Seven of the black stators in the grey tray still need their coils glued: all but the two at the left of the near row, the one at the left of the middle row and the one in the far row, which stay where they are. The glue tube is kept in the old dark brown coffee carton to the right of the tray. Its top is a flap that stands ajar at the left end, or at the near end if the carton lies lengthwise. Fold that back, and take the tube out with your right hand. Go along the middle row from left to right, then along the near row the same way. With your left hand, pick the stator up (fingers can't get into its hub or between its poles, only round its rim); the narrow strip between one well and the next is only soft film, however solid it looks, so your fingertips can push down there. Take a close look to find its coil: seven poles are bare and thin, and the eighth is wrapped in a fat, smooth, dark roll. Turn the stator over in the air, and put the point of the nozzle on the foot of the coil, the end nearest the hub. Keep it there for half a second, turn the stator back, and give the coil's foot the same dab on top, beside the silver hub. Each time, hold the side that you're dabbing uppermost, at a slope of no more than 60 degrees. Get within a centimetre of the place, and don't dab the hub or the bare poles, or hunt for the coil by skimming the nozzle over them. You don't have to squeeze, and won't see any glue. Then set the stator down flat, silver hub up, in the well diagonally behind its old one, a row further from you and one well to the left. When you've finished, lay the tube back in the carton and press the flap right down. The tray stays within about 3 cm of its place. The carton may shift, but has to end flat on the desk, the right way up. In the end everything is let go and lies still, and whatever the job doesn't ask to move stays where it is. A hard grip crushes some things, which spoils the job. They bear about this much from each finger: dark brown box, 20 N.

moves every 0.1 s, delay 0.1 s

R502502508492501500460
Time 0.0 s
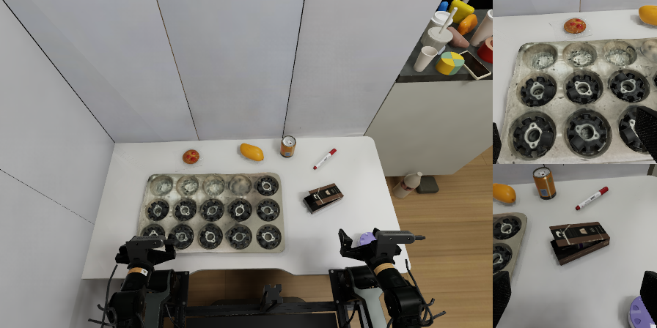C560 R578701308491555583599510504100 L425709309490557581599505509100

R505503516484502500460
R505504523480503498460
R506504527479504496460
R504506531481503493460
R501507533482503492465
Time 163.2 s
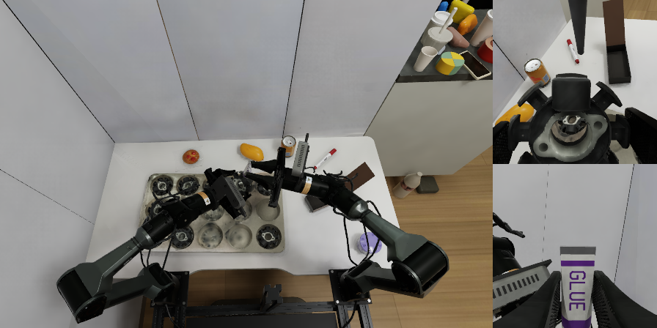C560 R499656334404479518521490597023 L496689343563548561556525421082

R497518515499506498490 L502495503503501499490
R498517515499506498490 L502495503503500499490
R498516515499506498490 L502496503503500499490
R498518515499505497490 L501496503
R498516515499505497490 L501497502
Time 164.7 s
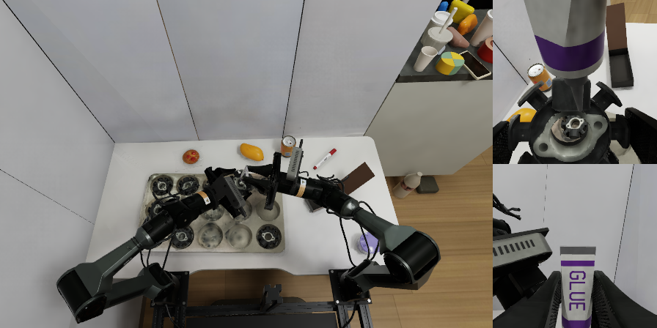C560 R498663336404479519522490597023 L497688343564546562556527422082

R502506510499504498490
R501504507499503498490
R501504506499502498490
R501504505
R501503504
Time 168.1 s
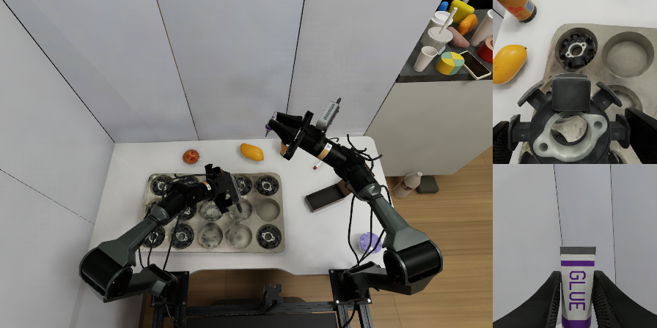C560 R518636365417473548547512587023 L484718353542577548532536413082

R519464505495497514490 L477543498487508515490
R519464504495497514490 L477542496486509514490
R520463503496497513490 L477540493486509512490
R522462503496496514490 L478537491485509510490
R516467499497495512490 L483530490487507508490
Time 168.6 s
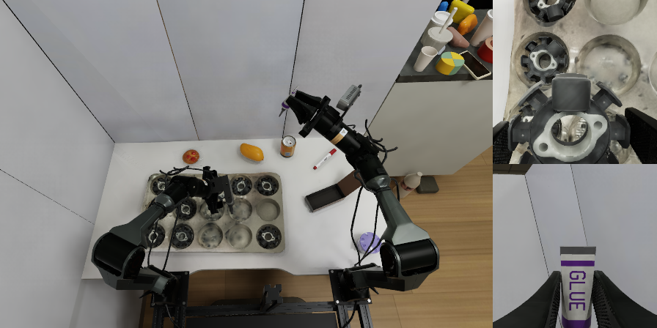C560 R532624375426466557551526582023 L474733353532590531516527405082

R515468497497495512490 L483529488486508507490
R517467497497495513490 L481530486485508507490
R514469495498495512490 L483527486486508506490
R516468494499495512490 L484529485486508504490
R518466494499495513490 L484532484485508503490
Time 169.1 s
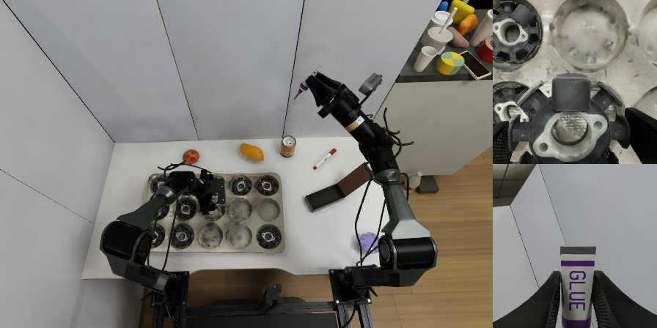C560 R543616381433460563552536578023 L467742351528595517506516401082

R515469493499494511490 L487529484487507503490
R516468492499494512490 L490531484488506502490
R518467491499494512490 L493534484489504502490
R514471490500494511490 L494531484490503501490
R503478488501493508490 L495535485492502501490
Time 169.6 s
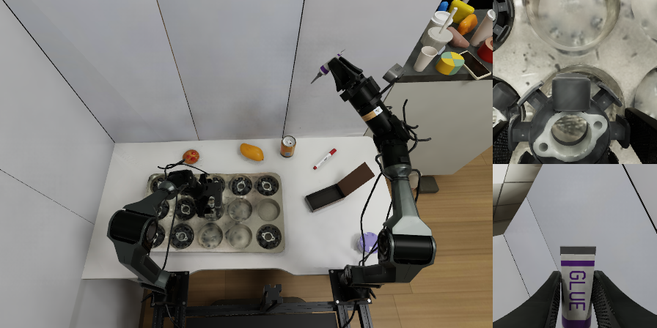C560 R554608384440455566550544575023 L464751350527596508501508400082

R493485486501492505490 L497539486493501501490
R488489485501491504490 L497538487494501501490
R487489485502491503490 L497535486494501501490
R487489485502491503490 L497529486494501500490
R486489484502492503490 L498527486494501500490
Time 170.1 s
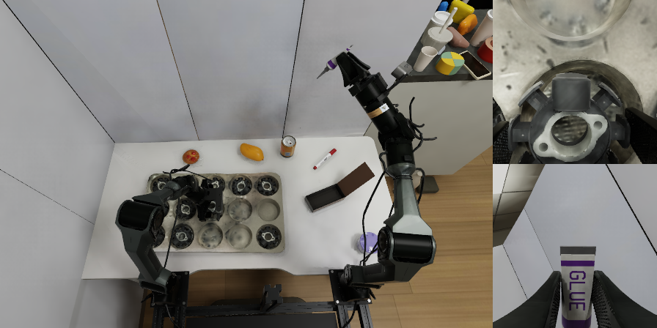C560 R556606384442454567549546574023 L464763350527596508500509400082

R487491485502492502490 L498520486493500500490
R490493488502494501490 L498514485493500501490
R493494490502496501490 L498509487494500501514
R496495493 L498508487494500501512
R499497496 L498508487494500501507
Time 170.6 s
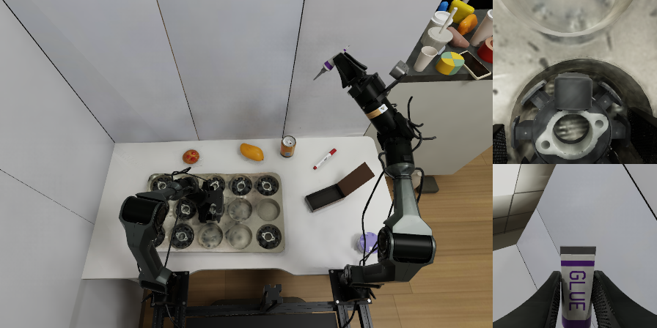C560 R553604381438452562543546578023 L464766350527596507499508400093

L498508486494500500500
L498507487494501500500
L498506488495501500500
L500489491496501500500
L503473495
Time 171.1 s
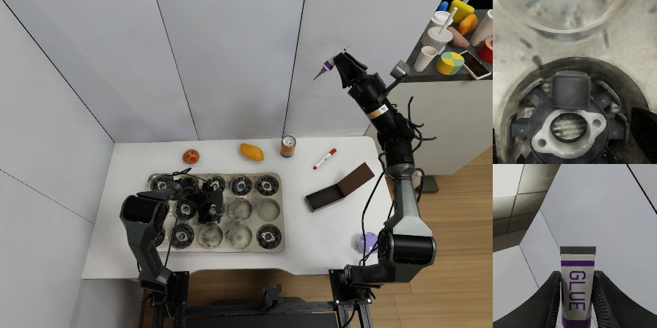C560 R553604381438451562542546578023 L464767348527596504500504400093

L504460500
L504467503
L517478500501501501500
L530486497
L539489494
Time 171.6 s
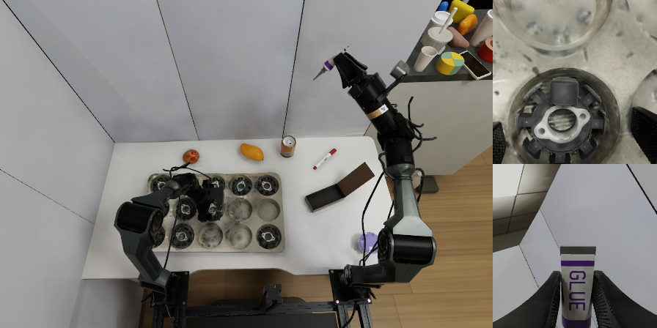C560 R553604381438451562542546578023 L468757346526597501500501400093

L542490493502500501500
L542492491
L541493490
L541495489
L540495488
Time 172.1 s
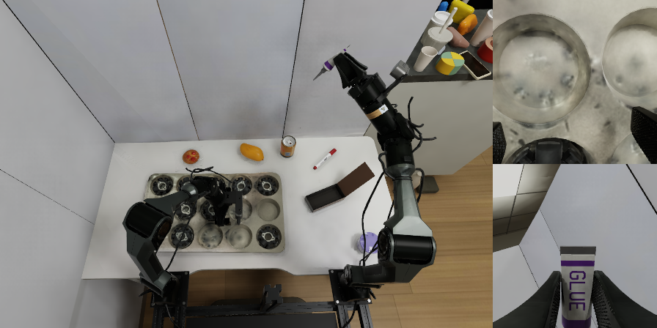C560 R553604381438451562542546578023 L484755340524597500499500400093

L540495487503500499500
L540495486503500499500
L540495484503499498500
L539494482503499498500
L538494480503499497500
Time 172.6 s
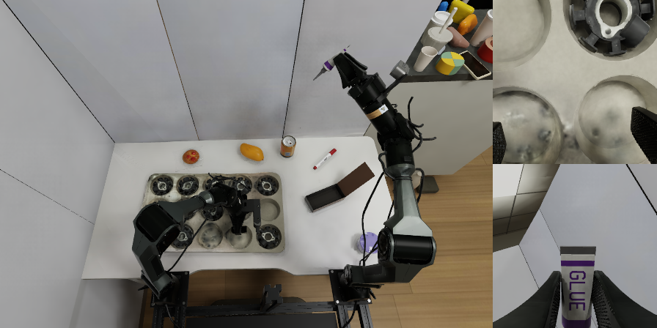C560 R553604381438452562542546578023 L499754332524597500500501400093

L536493480503500497500
L527494488503500497500
L524495490503500497500
L523496491503500497500
L522497491503500497500
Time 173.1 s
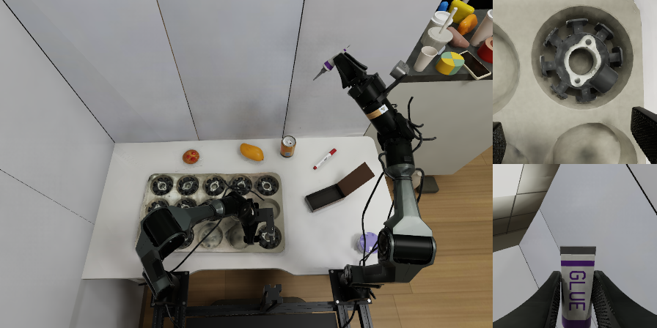C560 R553604381438452562542546578023 L509754324524597501500501400093

L520497492502500497500
L517499496502500497500
L515501499503501497500
L514502500503501497500
L513503500503500497500
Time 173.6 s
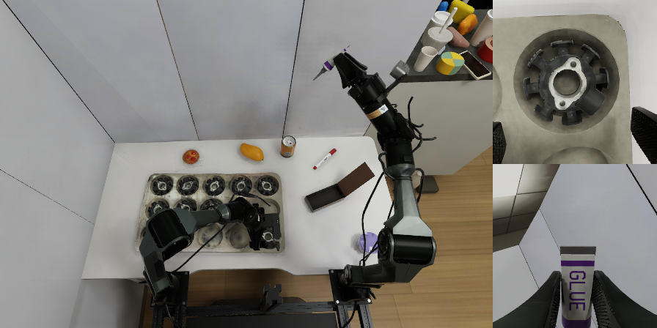C560 R553604381438452562542546578023 L513755321525597501500501400093

L512503500502500497500
L512503500502500498500
L510502501
L510499501502500498500
L509496503502501497500
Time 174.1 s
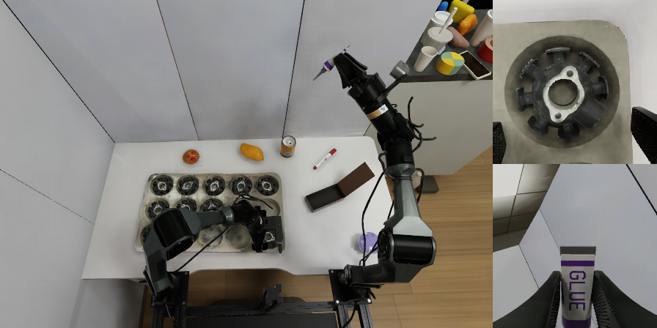C560 R553604381438451562542546578023 L515758320524597501500501400093

L509495504503501497500
L508495504503501497500
L508495504502501497500
L507496503502501498500
L504497502
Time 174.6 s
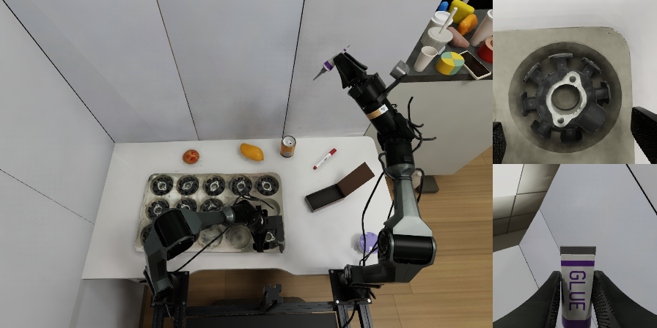C560 R553604381438451562542546578023 L516757320526596502500502400093

L502499500
hold
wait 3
L503508502
L506515503
L506516503
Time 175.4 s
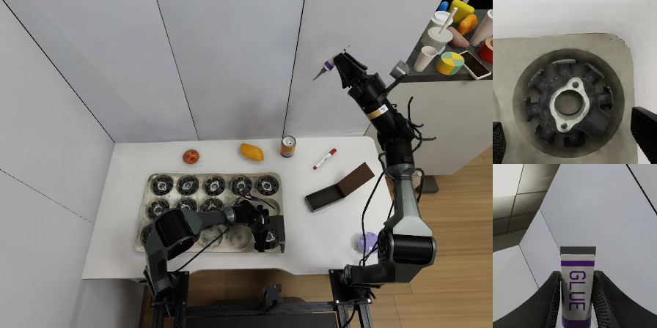C560 R553604381438451562542546578023 L517759321526596503500503400093

L506514501
L506512500
L506511500
L504508500
L504506499
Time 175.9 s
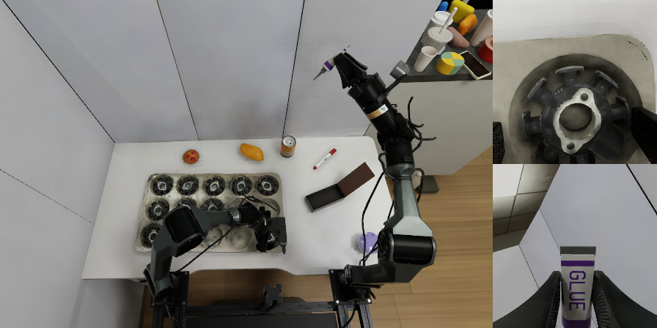C560 R553604381438451562542546578023 L519765322526596503499504400093

L504506499
L504508499
L504510500
L503507500
L502503500
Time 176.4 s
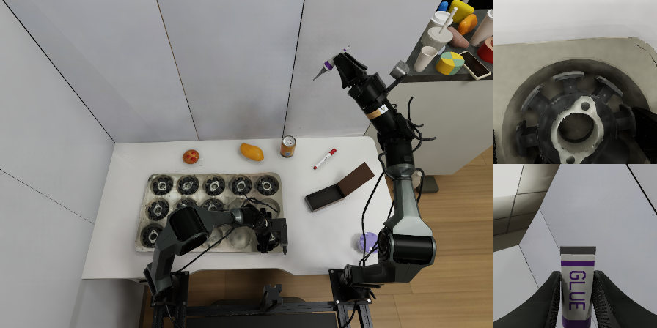C560 R553604381438451562542546578023 L520768321526596503499504400093

hold
hold
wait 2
L501500500500499499476
L501500500500499499476
L501500501500500499488
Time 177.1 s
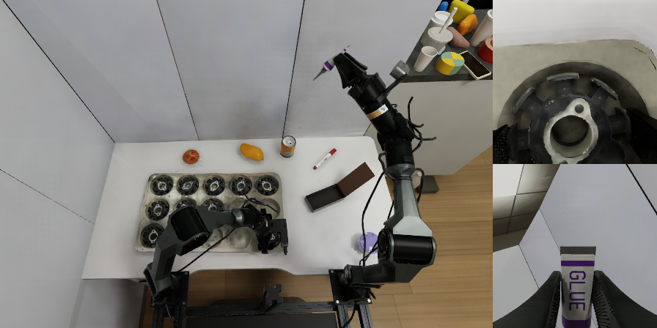C560 R553604381438451562542546578023 L520768321527596503500503400083

L500500502500500500487
L500500502500500500487
L501481503501499499490
L502463504502499498490
L506446509506498494490
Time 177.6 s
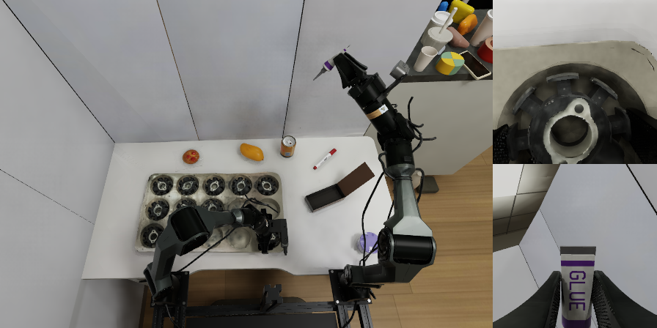C560 R553604381438451562542546578023 L520765321527596503500503400083

L510436515511497491490
L513433518514495487490
L514433517515495485490
L515432517516495483490
L517431517516495481490
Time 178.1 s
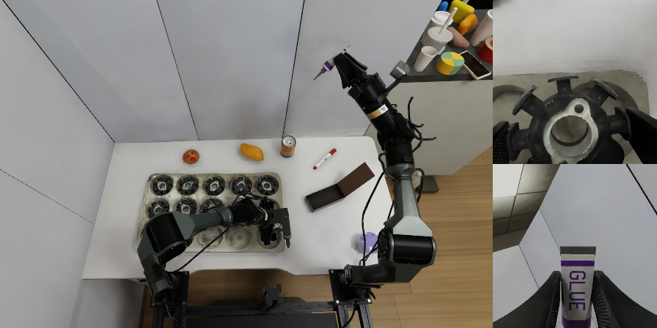C560 R553604381438451562542546578023 L525741328540589521507520402083

L519432518516496480490
L522433519515497479490
L527435522515498477490
L532435525514498476490
L535437530514499475490
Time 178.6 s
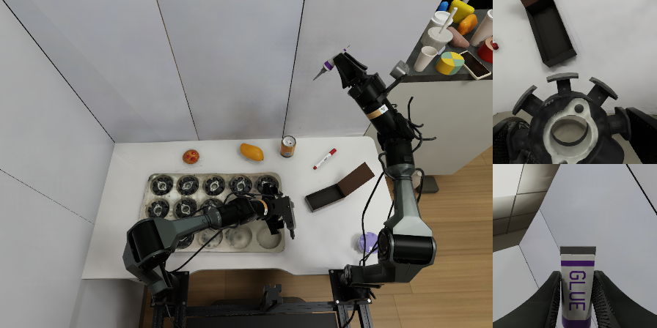C560 R553604381438451562542546578023 L533719337559571539518536408083

L536438534515499475490
L533441537516499476490
L531443536515498477490
L527442535516498477490
L524439534517499477490
